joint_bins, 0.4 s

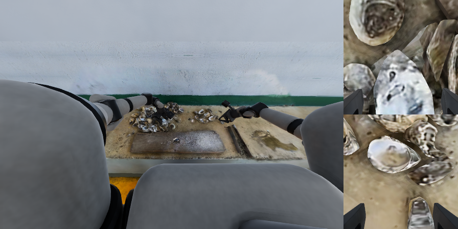R joints -25 59 -32 -87 31 27 -36, 559 -325 68, 43 37 -82, 66 -75 0, 55. L joints -51 23 -59 -56 -21 -21 -70, 541 118 51, -15 -17 -97, -77 63 1, 62. Torso joints 347. Base. Camera 66 60 612, 70 0 -72, 0 -100 0

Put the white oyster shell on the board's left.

122 112 119 117 128 148 141 159 128 128 128 128 128 128 129 17 128 128 128 128
